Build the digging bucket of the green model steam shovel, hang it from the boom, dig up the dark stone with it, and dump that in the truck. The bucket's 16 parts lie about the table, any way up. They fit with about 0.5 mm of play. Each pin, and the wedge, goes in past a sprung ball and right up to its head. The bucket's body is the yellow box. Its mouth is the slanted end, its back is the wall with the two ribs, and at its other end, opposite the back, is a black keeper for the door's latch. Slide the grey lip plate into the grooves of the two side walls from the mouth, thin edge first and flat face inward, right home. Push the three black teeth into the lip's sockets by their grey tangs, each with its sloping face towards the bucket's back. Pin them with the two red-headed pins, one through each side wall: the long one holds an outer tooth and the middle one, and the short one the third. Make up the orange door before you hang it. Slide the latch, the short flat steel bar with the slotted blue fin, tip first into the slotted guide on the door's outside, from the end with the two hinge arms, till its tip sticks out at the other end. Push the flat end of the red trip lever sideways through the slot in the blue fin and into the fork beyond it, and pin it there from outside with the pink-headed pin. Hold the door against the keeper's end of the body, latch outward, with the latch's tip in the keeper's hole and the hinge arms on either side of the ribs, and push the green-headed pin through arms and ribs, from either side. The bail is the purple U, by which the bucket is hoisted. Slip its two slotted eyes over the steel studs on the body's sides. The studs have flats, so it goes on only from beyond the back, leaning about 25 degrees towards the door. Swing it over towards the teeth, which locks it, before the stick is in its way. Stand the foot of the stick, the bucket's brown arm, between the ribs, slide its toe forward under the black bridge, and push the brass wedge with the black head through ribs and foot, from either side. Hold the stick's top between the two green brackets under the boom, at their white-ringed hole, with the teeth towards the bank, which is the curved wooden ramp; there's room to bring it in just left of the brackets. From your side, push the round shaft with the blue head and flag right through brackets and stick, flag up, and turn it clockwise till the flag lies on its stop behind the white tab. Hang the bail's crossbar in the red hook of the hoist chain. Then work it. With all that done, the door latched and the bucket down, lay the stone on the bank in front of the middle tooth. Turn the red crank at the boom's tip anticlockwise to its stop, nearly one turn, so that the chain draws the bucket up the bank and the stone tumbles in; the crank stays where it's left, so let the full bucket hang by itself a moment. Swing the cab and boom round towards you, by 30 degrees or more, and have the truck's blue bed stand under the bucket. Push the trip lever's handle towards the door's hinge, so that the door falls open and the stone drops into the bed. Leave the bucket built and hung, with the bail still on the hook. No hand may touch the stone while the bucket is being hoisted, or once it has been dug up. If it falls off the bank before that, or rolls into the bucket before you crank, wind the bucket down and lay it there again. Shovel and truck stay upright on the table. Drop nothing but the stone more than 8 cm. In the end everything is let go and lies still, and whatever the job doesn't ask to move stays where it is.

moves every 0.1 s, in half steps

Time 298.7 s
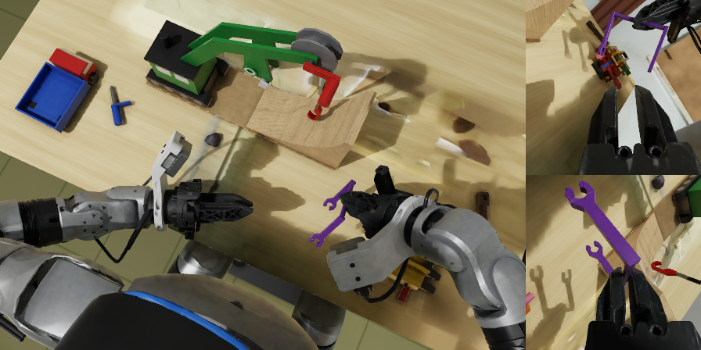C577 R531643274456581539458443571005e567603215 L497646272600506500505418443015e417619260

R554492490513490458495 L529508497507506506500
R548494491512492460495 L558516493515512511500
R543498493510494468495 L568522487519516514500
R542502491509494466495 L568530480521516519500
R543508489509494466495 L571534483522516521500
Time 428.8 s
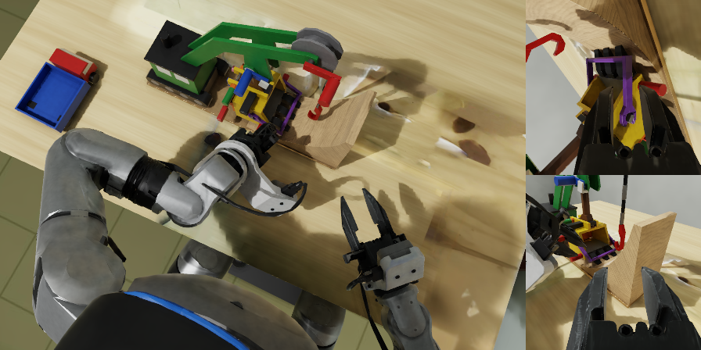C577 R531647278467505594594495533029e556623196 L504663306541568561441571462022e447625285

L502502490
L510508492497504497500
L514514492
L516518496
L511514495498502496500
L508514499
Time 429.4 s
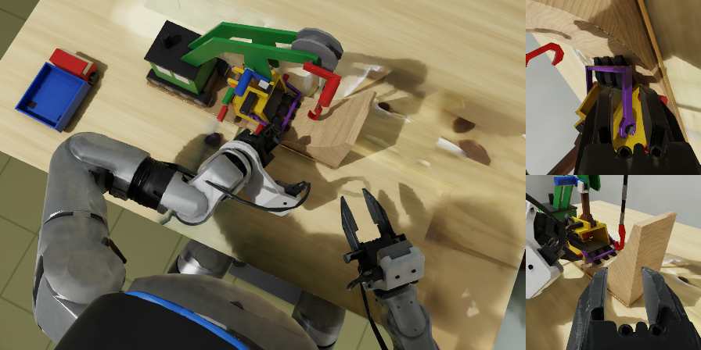C577 R531647278467505594594495533029e556623196 L506665307543567560441571462022e448626285

L509514501
L512514502
L511512500
L507510497
L505506496
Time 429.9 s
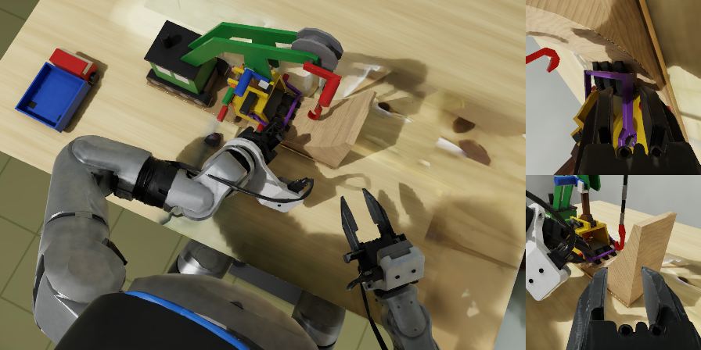C577 R531647278467505594594495533029e556623196 L507667308543567560442572462022e448627284

L503504492
L504502490
L502502490
L502502490
L502502490
L503502492
L502502490
L503502492
L503502492
L503502492
L503502492
L501502493
L501502493
L502502495
L502502495
L502502495
L502502495
L502502495
L502500495
L502500495
L502500495
L502500495
L502500495
L503500497
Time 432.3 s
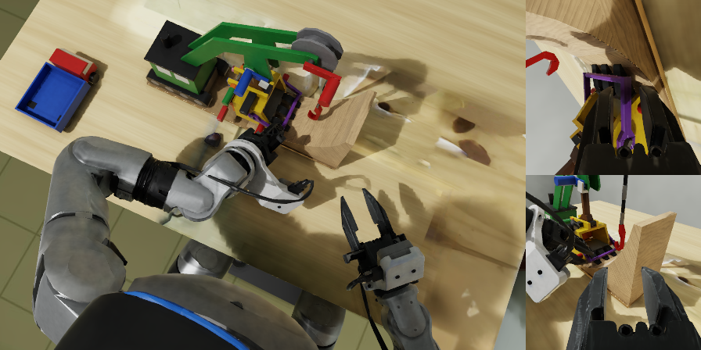C577 R531647278467505594594495533029e556623196 L508667307544567560442572462022e448628284

L501500497500500500478
L500502500500500500478
L500500500500500500490
L500500500500502500493
L500500500500500500493
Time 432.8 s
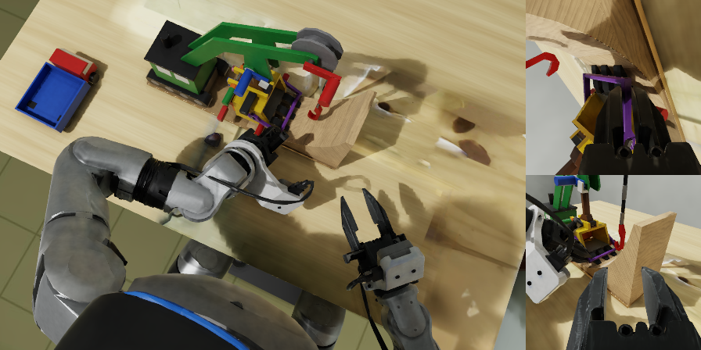C577 R531647278467505594594495533029e556623196 L508667307544567559442572462008e448628284

L500500500500500500493
hold
hold
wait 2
L503494497493500488493
L507488495487500473493
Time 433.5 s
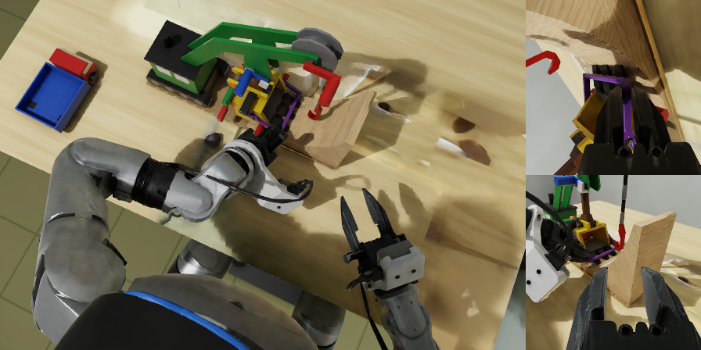C577 R531647278467505594594495533029e556623196 L508667307546566559445573460008e447628283

L508482494480502463493
L512480493479502459493
L513478495478502457493
L511478495478502457493
L509476496478502457493
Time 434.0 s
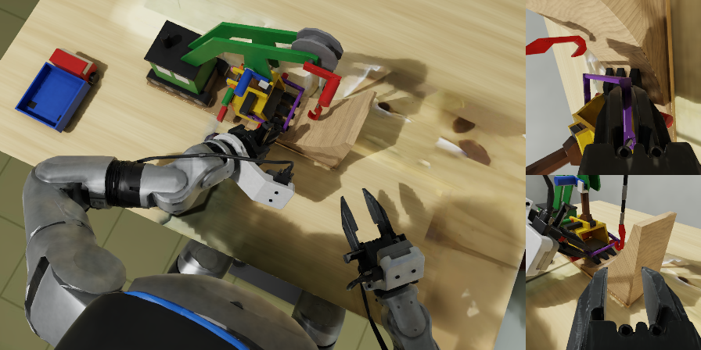C577 R531647278467505594594495533029e556623196 L509663307565557550468580450008e438629278

L509476496479502459493
L509476496479500459493
L509476496478500457493
L509476496478500457493
L509476496478500457493
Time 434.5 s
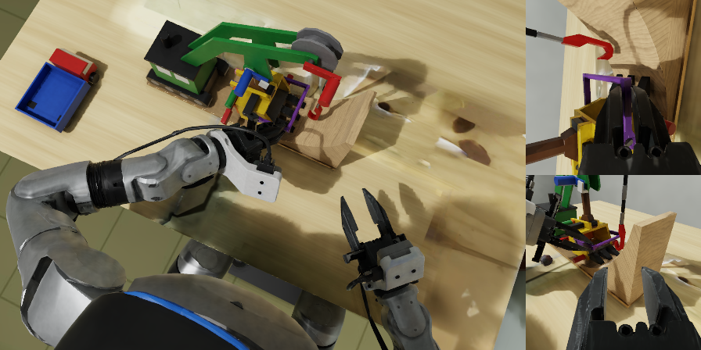C577 R531647278467505594594495533029e556623196 L510659306580542543492578438008e432630273

L513474495478500457493
L517474493478500457493
L514480492484502472493
L507490495490502487493
L499498498494500496493
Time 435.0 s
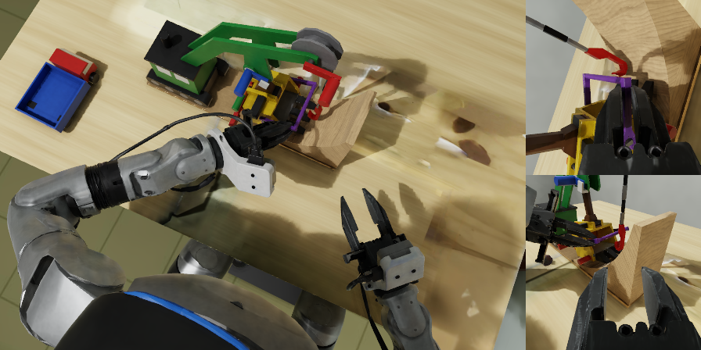C577 R531647278467505594594495533029e556623196 L512655305587529539507572431008e432632271

hold
hold
hold
L507498495499500503493
L516498491503500507493
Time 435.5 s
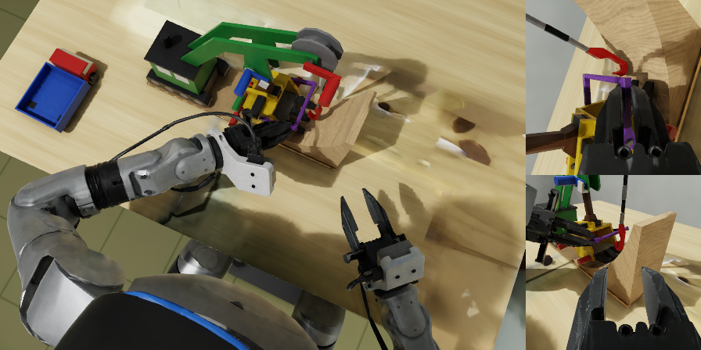C577 R531647278467505594594495533029e556623196 L513655305587530539507571430008e432632272

L522498486506500515493
L525498483510502518493
L520504485513502525493
L515508489515502531493
L506514493517500536493
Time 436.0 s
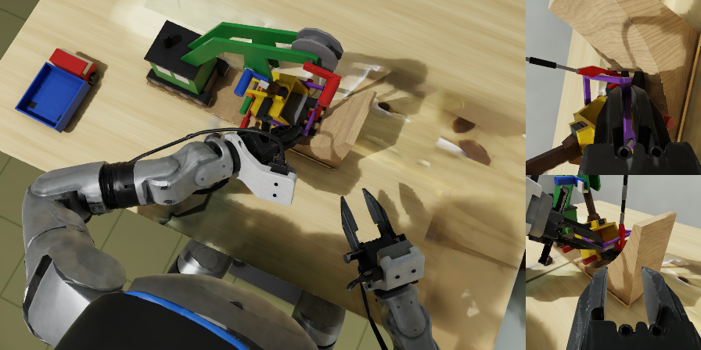C577 R531647278467505594594495533029e556623196 L517656303581541542494577436008e437632275

L498520496518500538493
L491518499513500527493
L488514503509502516493
L484506504502502499493
L483502507496502491493
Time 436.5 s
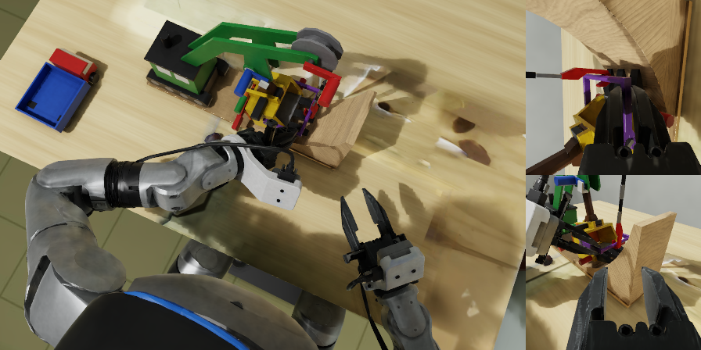C577 R531647278467505594594495533029e556623196 L514659304575549545483579442008e438631277

L482500510493500483493
L484498509491500484493
L486498508493500488493
L486498508494500490493
L486498508495500489493
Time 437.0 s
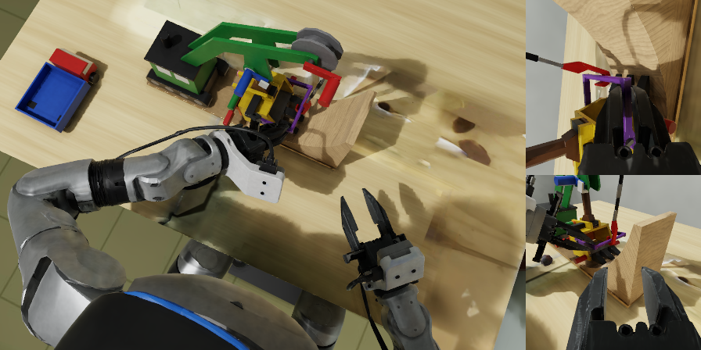C577 R531647278467505594594495533029e556623196 L511658306580543542491578438008e433630274

L484498509495500487493
L490500506497500493493
L495500504
hold
hold
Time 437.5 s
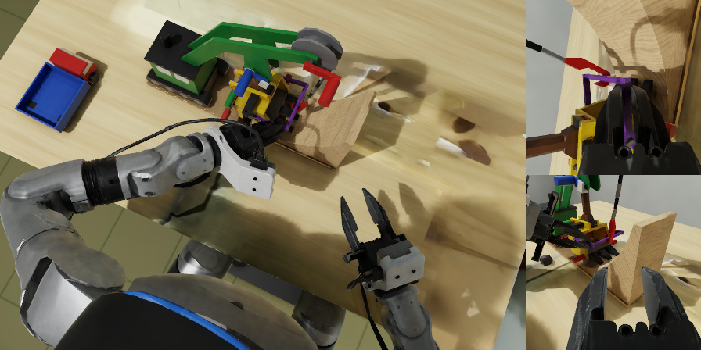C577 R531647278467505594594495533029e556623196 L509658306582540541494577437008e431629273

hold
hold
R500500500500500500514 L484494492498500501514
R500500500500500500514 L469484483498500501512
R500500500500500500508 L464462476499502498509
L471438477
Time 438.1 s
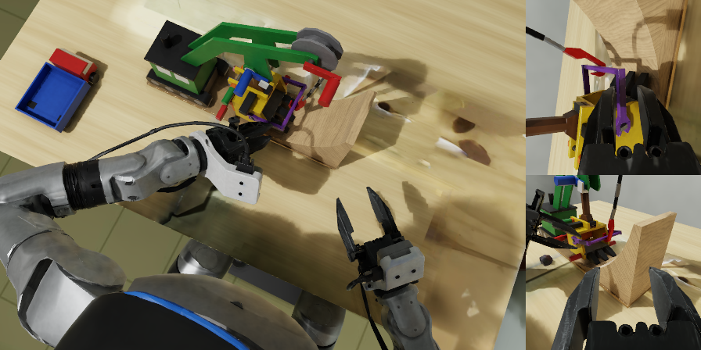C577 R531647278467505594594495533042e556623196 L504656304581542541493576436019e426625272

L470422491499496492500
L470418500494490490500
L478436505494490492500
L463468511489484489500
L443498519483476485500
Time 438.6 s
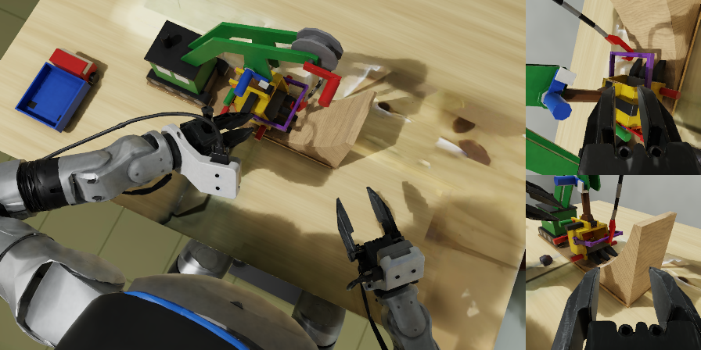C577 R531647278467505594594495533042e556623196 L495646304579541545502572431019e419614269

L449504517486480486500
L449498523488478486500
L442502527487476484500
L446506522486478488500
L446502527488478486500
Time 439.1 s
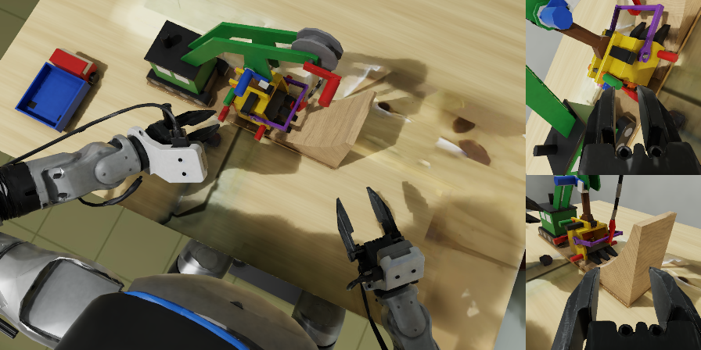C577 R531647278467505594594495533042e556623196 L483649307574541552519562424019e415607264

L438504528485474485500
L443506524488478488500
L444502526488476486500e494490485
L435506527486474486500e493492483
L443506524489478489500
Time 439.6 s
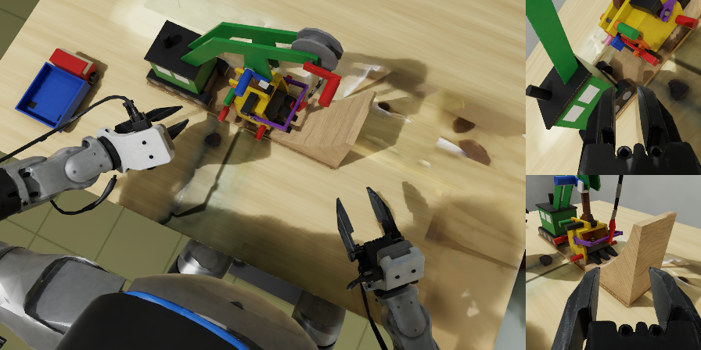C577 R531647278467505594594495533042e556623197 L469652311568543560538549422019e413603261

R473502513493496499500 L450502525491480489500
R446504527487494495500 L446506522489478489500
R428506535484490494500 L439514521485476489500
R423510534482490492500 L436512524485476489500
R423512534480490493500 L435512525485476489500
